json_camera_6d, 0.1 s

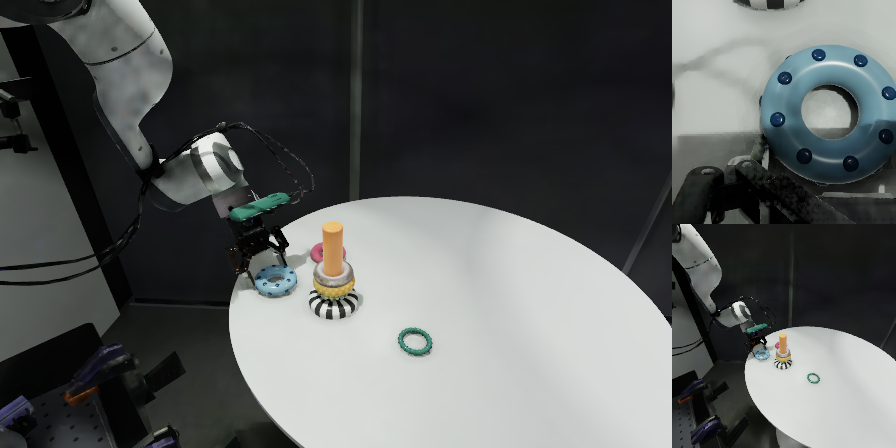R -156 125 815, 38 92 11, -70 36 -62, 87. Camera 512, -2 -87 -49
{"arm": {"position": [-0.156, 0.125, 0.815], "rotation": [0.609, -0.158, -0.777, -0.697, 0.361, -0.620], "gripper": 0.087}}

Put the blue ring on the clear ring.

{"arm": {"position": [-0.154, 0.126, 0.813], "rotation": [0.612, -0.160, -0.775, -0.693, 0.365, -0.622], "gripper": 0.088}}
